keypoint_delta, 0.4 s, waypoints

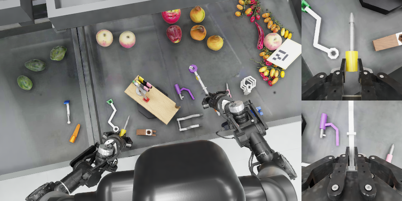R 263 1205 307, -20 87 45, 90 -2 43, 10. L -131 1246 135, 14 91 39, 95 -1 -32, 22. Camera 1314, 0 97 23, 100 0 0

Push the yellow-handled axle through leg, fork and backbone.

R410415510489499490466500488 L485394559504495505549494499
